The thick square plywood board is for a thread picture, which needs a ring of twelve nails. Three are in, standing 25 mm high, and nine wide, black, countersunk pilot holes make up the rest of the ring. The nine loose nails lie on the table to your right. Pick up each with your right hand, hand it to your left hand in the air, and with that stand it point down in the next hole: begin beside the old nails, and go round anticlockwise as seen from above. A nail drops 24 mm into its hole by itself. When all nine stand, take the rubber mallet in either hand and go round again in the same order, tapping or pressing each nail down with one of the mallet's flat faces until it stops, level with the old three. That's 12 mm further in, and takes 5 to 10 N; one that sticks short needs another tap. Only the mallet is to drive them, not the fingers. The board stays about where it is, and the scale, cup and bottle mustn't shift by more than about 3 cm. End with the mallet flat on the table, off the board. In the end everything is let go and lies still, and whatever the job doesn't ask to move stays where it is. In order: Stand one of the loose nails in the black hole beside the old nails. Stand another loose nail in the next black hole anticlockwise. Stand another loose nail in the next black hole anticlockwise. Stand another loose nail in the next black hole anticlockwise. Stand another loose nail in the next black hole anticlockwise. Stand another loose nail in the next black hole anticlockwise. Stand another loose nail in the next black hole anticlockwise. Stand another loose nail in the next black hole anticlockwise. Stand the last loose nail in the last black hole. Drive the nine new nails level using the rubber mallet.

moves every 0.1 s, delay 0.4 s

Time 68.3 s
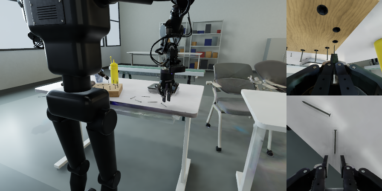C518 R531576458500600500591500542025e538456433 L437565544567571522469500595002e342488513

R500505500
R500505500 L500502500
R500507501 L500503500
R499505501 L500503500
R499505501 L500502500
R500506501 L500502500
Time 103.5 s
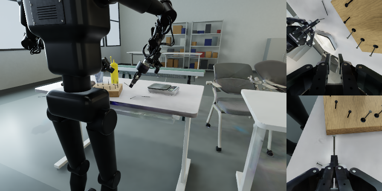C518 R479568502446584510513497599002e525469456 L450547523581557513448561560019e338499500

hold
hold
hold
hold
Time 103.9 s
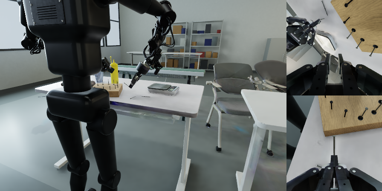C518 R479569502445583511518499598002e524470456 L450547523581557513448561560019e338499500

R492498503501506502500
R485495507502512503500
R472490511505525507500
R462486516507535511500
R457482514506534515500
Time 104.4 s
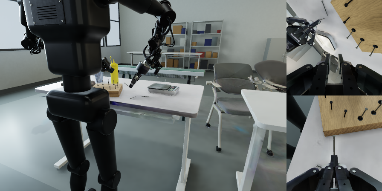C518 R479569503445583511518499598002e524470456 L450547523581557513448561560019e338499500

R458480517506532515500
R465478517504521511500
R469477514502510507500
R481480514501504503500
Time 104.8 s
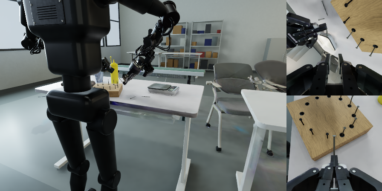C518 R467564510447574541556495583002e528472450 L450547523581557513448561560019e338499500

R486483509
R494488507
R496492505
R498496502
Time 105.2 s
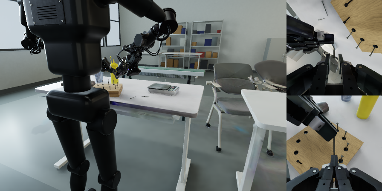C518 R454555517451565558577500564002e526479448 L450547523581557513448561560019e338499500

R498498501
hold
hold
hold
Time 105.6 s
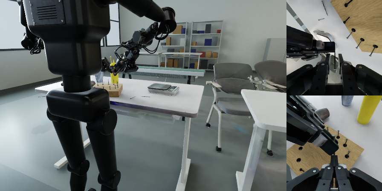C518 R452552520451565558577500564002e526478450 L450547523581557513448561560019e338499500

hold
L500500500500500500481
L500500500500500500481
L500500500500500500491
hold
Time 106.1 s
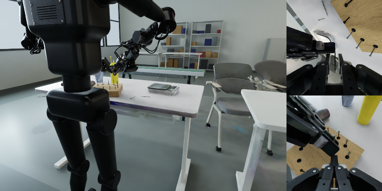C518 R452551520451565558577500564002e525478450 L450547523581557513448561560019e338499500

hold
hold
hold
hold
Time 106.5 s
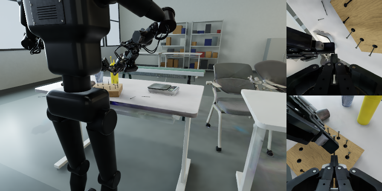C518 R452551520451565558577500564002e525478450 L450547523581557513448561560002e338499500

hold
hold
R500500500501500500526
R500500500501500500526
R500500499500500500518
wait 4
R503498497500499499500 L499500500
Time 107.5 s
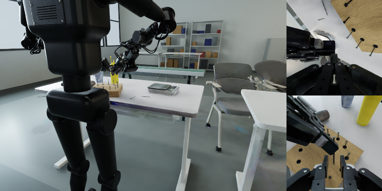C518 R451551520451564559577500564026e526478450 L450547523581557513448561560002e338499500

R506496494500498498500 L497500500501500501499
R515494490501492490500 L484500501507505504499
R522493486503486482500 L472500501513509506499
R528498487505477474500 L456503503519513509499
R531504487504470469500 L446505503523516511499
R533509489503467469500 L444512505524517513499
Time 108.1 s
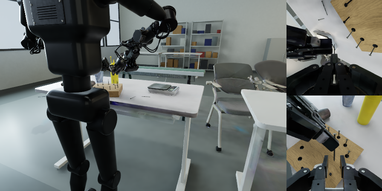C518 R453550518451566557574497567026e527475450 L449547523581557513448559562002e337497500

R532511490503466470500 L448516504523518513499
R531516490501464472500 L460523502520516511499
R529518489498462474500 L469529502516513510499
R527519491497460476500 L482530500509508506499
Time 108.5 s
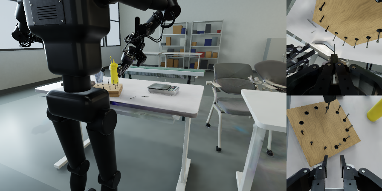C518 R464552510461581544539471588026e528462453 L433548524576563514458532585002e327487501

R524520492496459478500 L491528501504503503499
R520522493493459480500 L498520499
R517523494491459482500 L501512498
R511524498492466486500 L501505499
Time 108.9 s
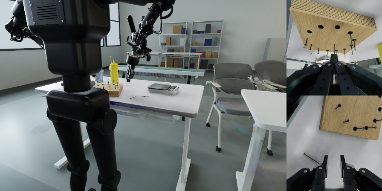C518 R476560504476594526476469592026e521452462 L418557524570570516476502597002e322480501

R507524499493473490500 L501503499
R502519498496484495500
R500513499498494498500
R499507500
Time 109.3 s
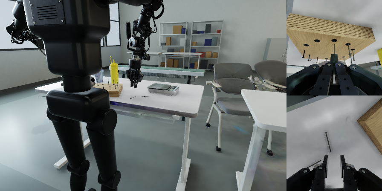C518 R485569500494600506423491563026e509452472 L417564525569571517477499597002e323482500

R499502500
hold
hold
hold
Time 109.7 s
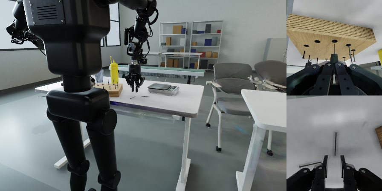C518 R486576500500600500412500547026e503458475 L417564525569571517477500597002e323483500

hold
R500503501 L500501500
R500506501 L500502500
R500506500 L500502500
R499506499 L500502500
R500507500 L500503500
R500505499 L500503500
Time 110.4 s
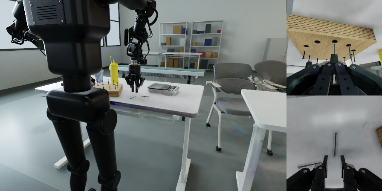C518 R486577500500600500412500547026e502459475 L417565524569571516477500597002e323483500

R499505499 L500503499
R499507500e504509497 L500503500
R499506500e505509497
R499506499 L500502500
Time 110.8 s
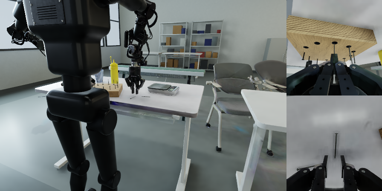C518 R486579500500600500412500547026e502461475 L417566524569571516477500597002e324484500

R500507500 L500502500
R499505500 L500502500
R498504500 L500502500
R499505500 L500503500
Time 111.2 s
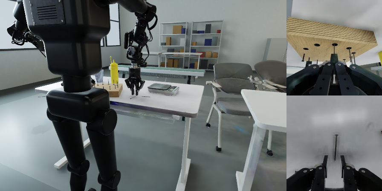C518 R486581500500600500411500546026e502464475 L417567524569571516477500597002e324484500

R500505499 L500503500
R500504499
R499502500
hold
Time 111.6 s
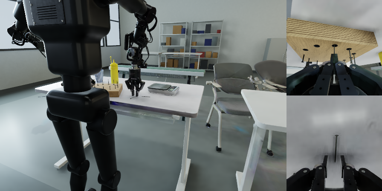C518 R486583500500600500412500547026e502465474 L417568524569571517477500597002e324485500

hold
hold
hold
R499500500501500500475 L500500499500501500519
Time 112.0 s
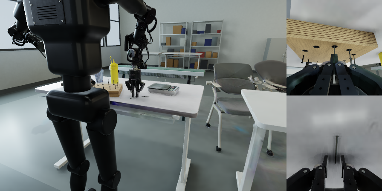C518 R486584500500600500411500547026e502467474 L417568525569571517477499597002e324485500

R500500500501500500475 L500500499500501500519
R500500499500500500486 L500499501500500500514
L500499502
L500499502
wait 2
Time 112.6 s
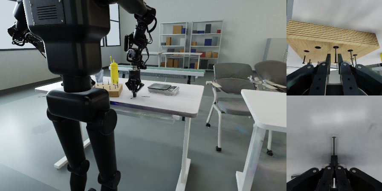C518 R486585500500600500411500546001e502467474 L417568524569571516478500598018e324485500

hold
hold
R500499500 L501496500
L502492500
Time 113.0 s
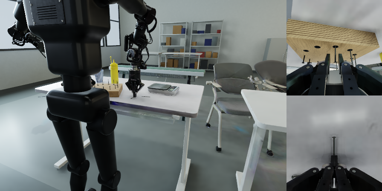C518 R486585500500600500411500546001e502466474 L417568524569571516478500598020e324485500

R500490501500503501500 L512479499497497498500
R499481500500506503500 L520468499494494496500
R497470503501516508500 L534463498488489492500
R496463503500526512500 L542464497483485490500
R496467504498534516500 L550469495480484488500
R494473505497539519500 L552474494478484487500
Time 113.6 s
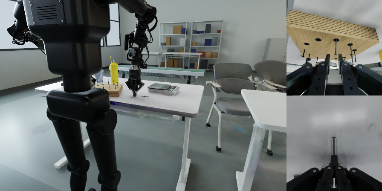C518 R486582499499600500413499549001e504464474 L420563524569570516474504597020e325484501

R494484504494540520500 L547484495478485487500
R492492502491539521500 L541492497478485488500
R492502502488536520500e510518488 L527498498483489492500
R493508502487534520500e504523492 L516500497489493494500
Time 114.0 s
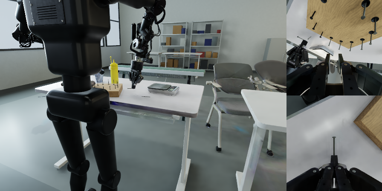C518 R483569501480598502441486580001e514457468 L436550524575565515456532584020e329489501

R496511501490523514500 L507502499495497497500
R496510499493515510500 L503501498
R496505501497507505500
R498503499
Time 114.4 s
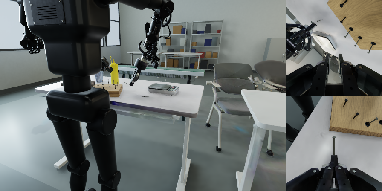C518 R480566502454588508498490599001e522461461 L449546524581557513449559562020e337498499

R498500500
R498500500
R498500501
R498500501
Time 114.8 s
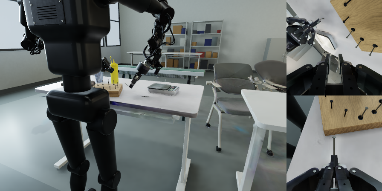C518 R479569502446583510517500598001e522467459 L450547524582556513448561560020e338500499

hold
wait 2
R493497503501507502500
R486494507502513503500
R472489511504525507500
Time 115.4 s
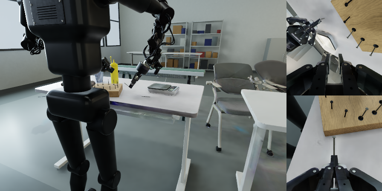C518 R479569503445583510517499599001e522467459 L450547523582556512449561560020e338500499

R462485517507535511500
R458482515507535514500
R459481516506533515500
R465479516504521511500
R470478513501509507500
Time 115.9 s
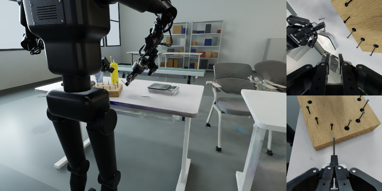C518 R470566509445578531544495590001e525468456 L450547523582556512449561560020e338500499

R481479513501504503500
R488483510
R494489506
R496493505
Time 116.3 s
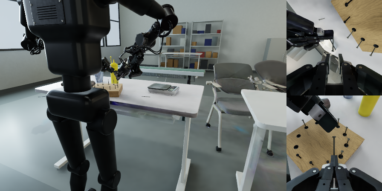C518 R456557516451565557575499566001e526474452 L450547523582556512449561560020e338500499

R498497502
hold
hold
hold
